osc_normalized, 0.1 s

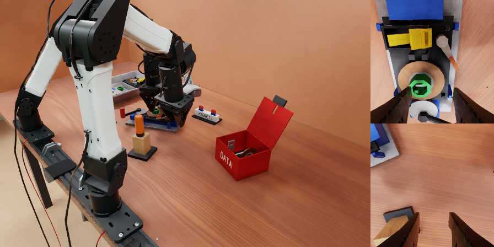R 308 -153 114, 20 6 -98, 12 -99 -4, 34. L 364 29 81, 0 -2 -100, -90 -44 1, 44. Camera -183 -695 521, 60 62 -50, 72 -70 0

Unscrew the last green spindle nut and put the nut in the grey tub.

[0.000, 0.000, 0.000, 0.000, 0.000, 0.000, 0.26, 0.006, 0.014, -0.007, 0.004, -0.004, 0.011, 0.02]
